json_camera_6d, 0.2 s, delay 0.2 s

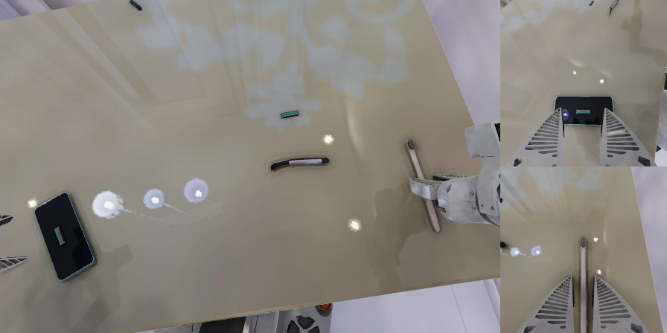R 321 29 543, 5 -5 100, 99 -16 -5, 35. L -403 125 500, 47 -4 88, 54 81 -25, 71. Camera 580, -10 -29 -95
{"right": {"position": [0.321, 0.029, 0.543], "rotation": [-0.163, -0.986, -0.040, 0.985, -0.161, -0.054], "gripper": 0.035}, "left": {"position": [-0.403, 0.125, 0.500], "rotation": [0.704, -0.588, -0.398, 0.536, 0.808, -0.245], "gripper": 0.071}}

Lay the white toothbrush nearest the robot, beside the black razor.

{"right": {"position": [0.321, 0.030, 0.547], "rotation": [-0.163, -0.986, -0.040, 0.986, -0.161, -0.054], "gripper": 0.035}, "left": {"position": [-0.403, 0.125, 0.500], "rotation": [0.705, -0.588, -0.397, 0.535, 0.808, -0.246], "gripper": 0.072}}
